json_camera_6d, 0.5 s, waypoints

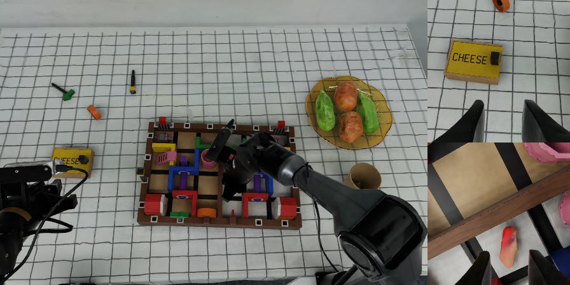R 46 96 830, -16 36 92, 48 -79 39, 24. L -321 86 649, -6 -30 95, 100 -7 4, 24. Camera 866, 2 -42 -91
{"right": {"position": [0.046, 0.096, 0.830], "rotation": [-0.865, -0.501, 0.045, 0.477, -0.788, 0.388], "gripper": 0.024}, "left": {"position": [-0.321, 0.086, 0.649], "rotation": [-0.049, -0.951, -0.307, 0.997, -0.066, 0.045], "gripper": 0.024}}

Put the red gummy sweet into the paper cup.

{"right": {"position": [0.043, 0.108, 0.866], "rotation": [-0.895, -0.446, 0.013, 0.415, -0.820, 0.394], "gripper": 0.023}, "left": {"position": [-0.321, 0.086, 0.649], "rotation": [-0.051, -0.950, -0.307, 0.997, -0.068, 0.044], "gripper": 0.024}}
